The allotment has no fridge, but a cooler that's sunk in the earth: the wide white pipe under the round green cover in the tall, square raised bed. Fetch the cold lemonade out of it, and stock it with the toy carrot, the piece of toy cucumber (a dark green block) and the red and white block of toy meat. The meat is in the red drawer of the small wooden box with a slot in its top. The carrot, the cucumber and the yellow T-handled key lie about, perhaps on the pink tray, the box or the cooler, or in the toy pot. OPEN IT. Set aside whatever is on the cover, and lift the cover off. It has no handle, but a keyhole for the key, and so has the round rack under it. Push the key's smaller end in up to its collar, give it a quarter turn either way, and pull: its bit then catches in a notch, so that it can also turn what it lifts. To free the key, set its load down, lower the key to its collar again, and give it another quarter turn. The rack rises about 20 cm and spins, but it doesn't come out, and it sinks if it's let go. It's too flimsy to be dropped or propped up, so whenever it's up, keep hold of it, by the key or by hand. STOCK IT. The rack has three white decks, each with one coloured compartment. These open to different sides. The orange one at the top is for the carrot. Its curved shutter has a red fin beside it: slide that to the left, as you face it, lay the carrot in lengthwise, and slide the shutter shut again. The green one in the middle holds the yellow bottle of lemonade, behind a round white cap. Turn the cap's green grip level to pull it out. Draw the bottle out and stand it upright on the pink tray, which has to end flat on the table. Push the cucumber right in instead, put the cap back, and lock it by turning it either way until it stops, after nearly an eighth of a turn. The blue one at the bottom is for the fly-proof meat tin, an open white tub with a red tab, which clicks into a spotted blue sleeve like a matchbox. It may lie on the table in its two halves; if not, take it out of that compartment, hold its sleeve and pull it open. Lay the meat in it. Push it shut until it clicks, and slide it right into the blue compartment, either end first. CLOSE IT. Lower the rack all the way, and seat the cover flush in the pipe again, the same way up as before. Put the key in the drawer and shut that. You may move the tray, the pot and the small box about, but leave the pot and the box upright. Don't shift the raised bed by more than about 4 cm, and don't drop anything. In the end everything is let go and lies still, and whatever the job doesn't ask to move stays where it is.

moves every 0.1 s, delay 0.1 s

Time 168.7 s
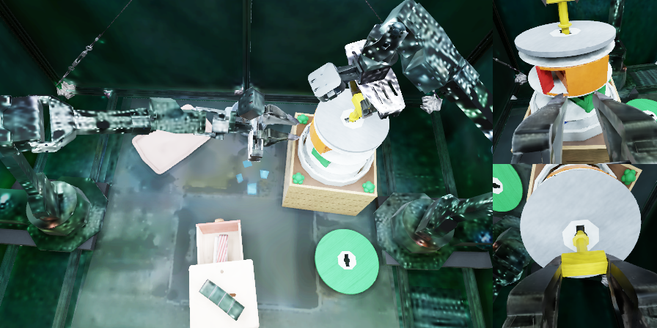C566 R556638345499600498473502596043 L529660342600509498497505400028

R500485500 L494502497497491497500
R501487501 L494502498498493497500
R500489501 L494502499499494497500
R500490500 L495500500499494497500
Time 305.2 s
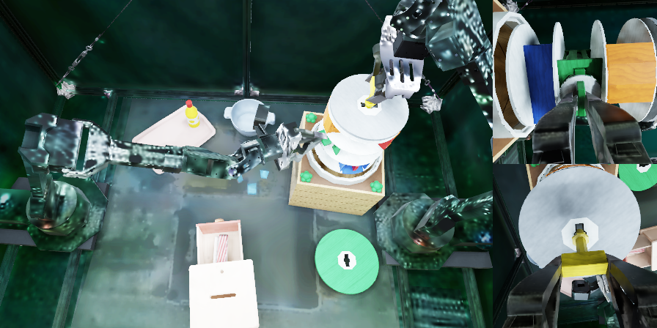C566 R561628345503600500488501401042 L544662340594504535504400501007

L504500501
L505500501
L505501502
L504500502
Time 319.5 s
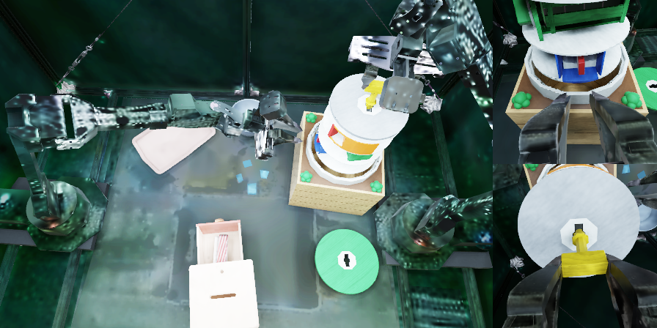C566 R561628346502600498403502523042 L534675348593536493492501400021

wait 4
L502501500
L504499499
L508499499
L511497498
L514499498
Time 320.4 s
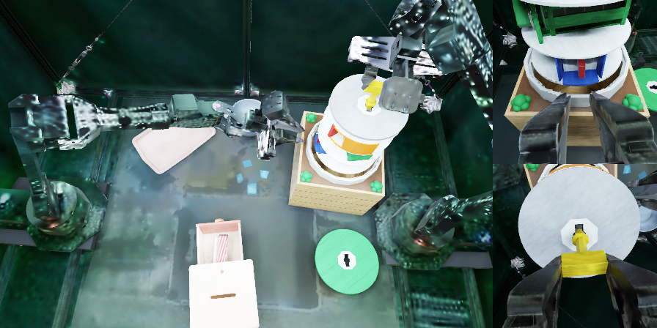C566 R561628346502600497403503524042 L535675348593536493492500400021

L513498499501499500500
L511497498
L509498499
L508498500
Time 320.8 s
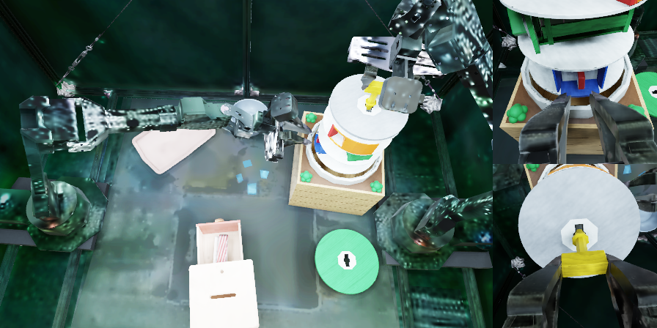C566 R561628346502600497403503524042 L539675347593536493493501400021

L508499500
L506498500
L506498499
L506498499
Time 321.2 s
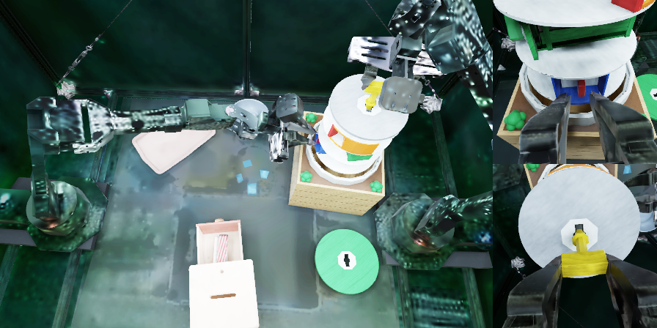C566 R561628346502600497403503524042 L542675346593536493493501400021

L504498500
L502498500
L500498501
L500498501
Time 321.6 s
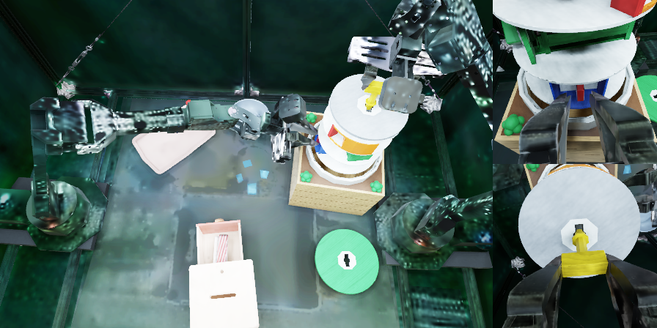C566 R561628346502600497403503524042 L543675346593536493492501400021

L500498501
L500498502
L500496501
L500498501
hold
L500498500
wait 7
L501499500
hold
L503500500
L504501500
L506502500
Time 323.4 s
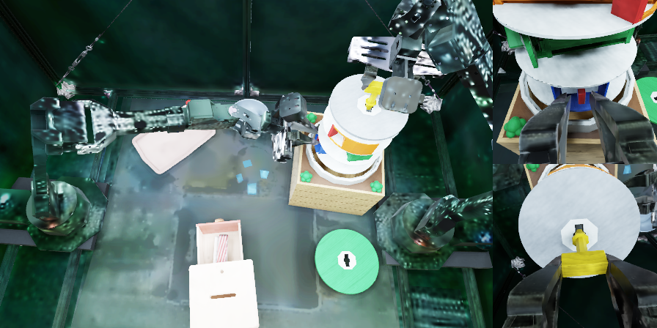C566 R561628346502600497403503524042 L544674346593536494493501400021

L506503500
L507504499
L506504498
L505503499
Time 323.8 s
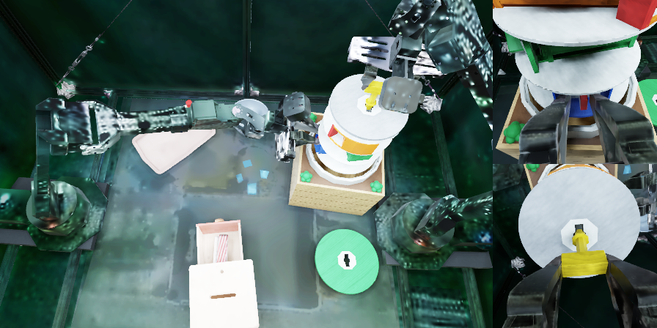C566 R561628346502600497403503524042 L546674346593536494493501400021

L504503499
L503502498
L501503499
L501502499
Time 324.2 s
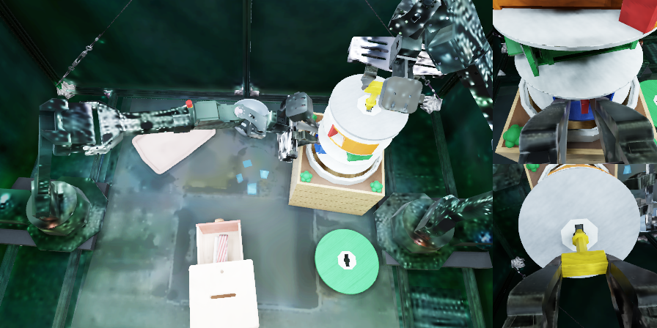C566 R561628346502600497403503524042 L547674346593536494493501400021

L501502499
L500503500
hold
L500501499499499500479
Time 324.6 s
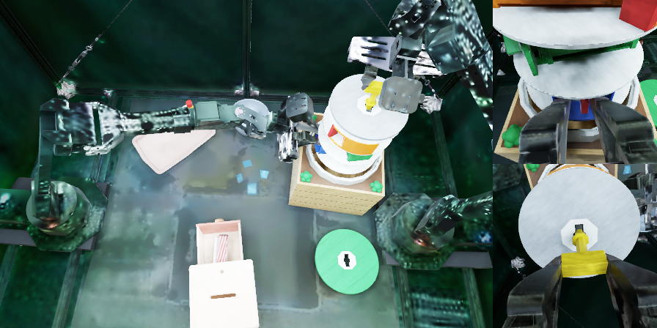C566 R561628346502600497403503524042 L547675346593536494493501400021

L500500499499499500479
L500501499500500500491
L499501500500500500493
L499500500500500500493
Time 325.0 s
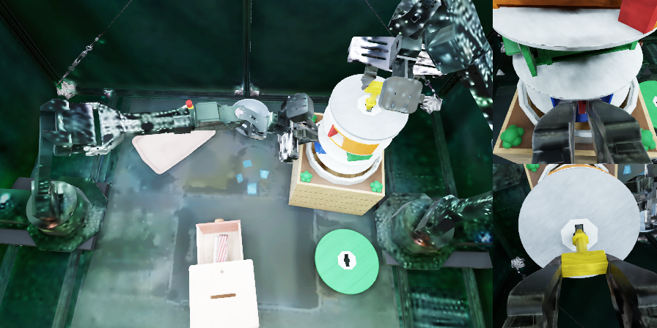C566 R561628346502600497403503524042 L547674346593536494493501400007

L499502501500500500493
L499502500
L499502501
hold
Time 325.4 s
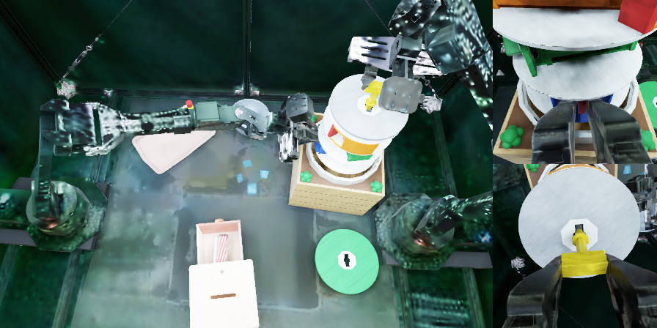C566 R561628346502600497403503524042 L547674346593535494493500400008

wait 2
L499500500
L497500501
L496500501
L494500501
L493499501
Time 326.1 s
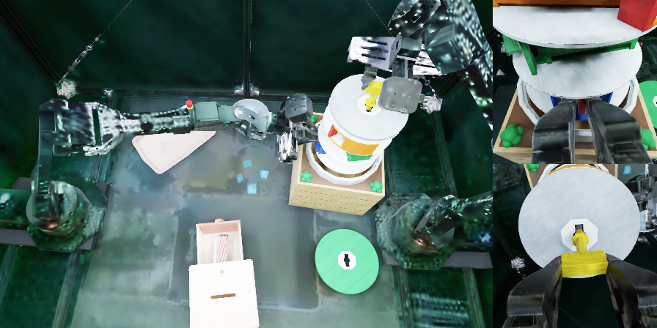C566 R561628346502600497403503524042 L546675346593535494493501400008

L492499501
L492498501
L491499501
L491499501
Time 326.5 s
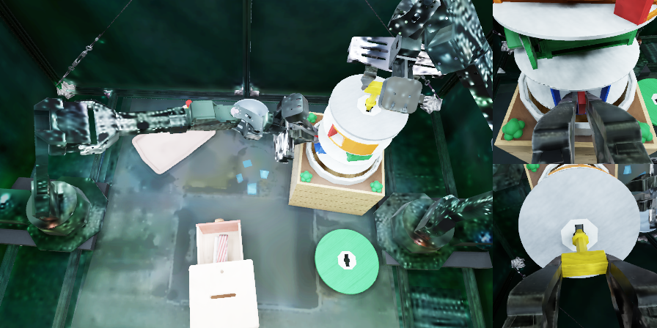C566 R561628346502600497403503524042 L544675346593536494493501400008

L490498501
L490497501
L490498500
L491497501
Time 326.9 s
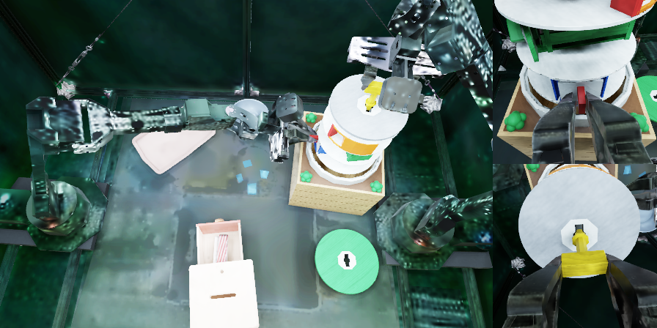C566 R561628346502600497403503524042 L541675346593536494493501400008

L491498502
L491497502
L490498501
L490498501
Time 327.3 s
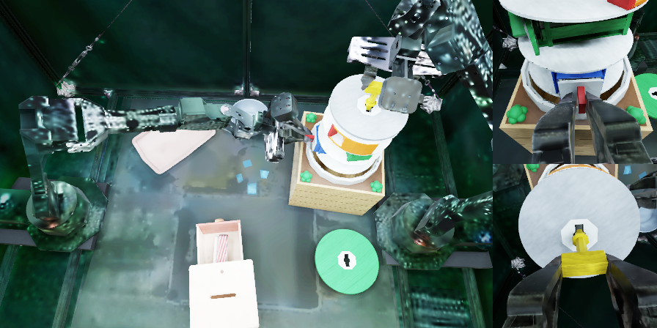C566 R561628346502600497403503524042 L538675347593536494493501400008

L491498502
L491498501
L493497501
L494497501
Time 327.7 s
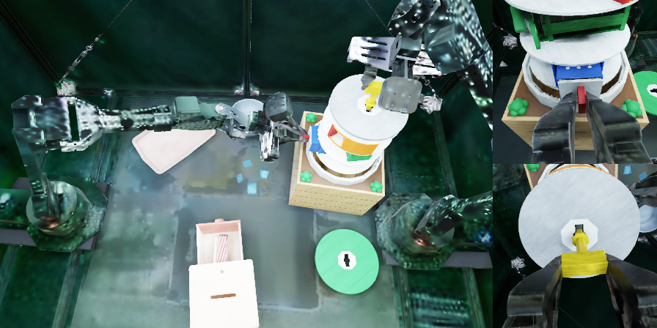C566 R561628346502600497403503524042 L536675347593536494493501400008

L497498500
L498497501
L498496501
L498498501
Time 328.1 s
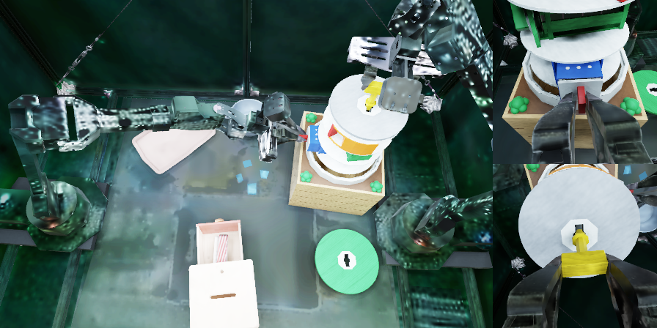C566 R561628346502600497403503524042 L535675347593536494493500400008

hold
L499498501
L500498500
L500498501
hold
hold
L500498501
L500497501
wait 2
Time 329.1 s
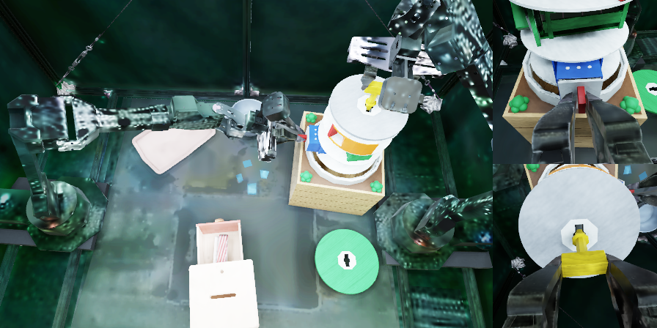C566 R561628346502600497403503524042 L535675347593536493493500400008

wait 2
L500498500
L499498501
L497498501
L495499501
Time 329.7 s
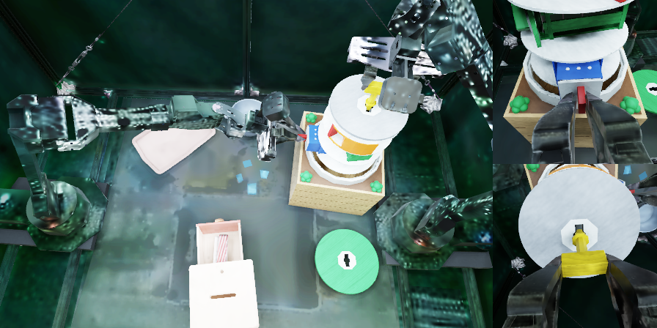C566 R561628346502600497403503524042 L535674347593536494493501400008

L493500501
L492500500
L491499500
L490500500
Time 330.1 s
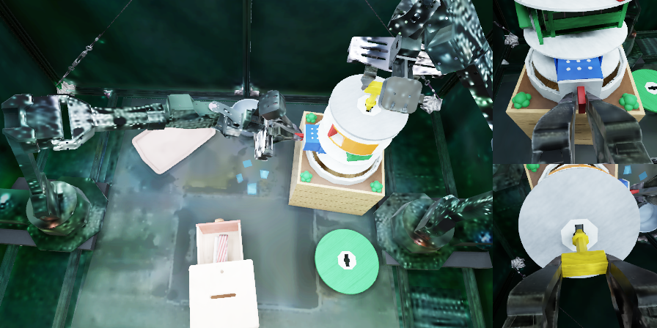C566 R561628346502600497403503524042 L533674347593536494493500400008

L489500499
L489500500
L489500500
L489501499
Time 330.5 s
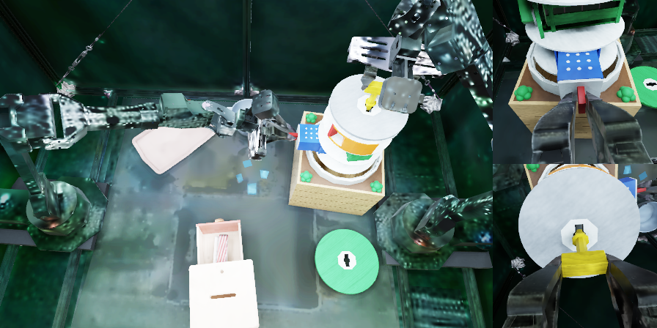C566 R561628346502600497403503524042 L529674348593536494493500400008

L488500500
L489499499
L489499501
L489500500
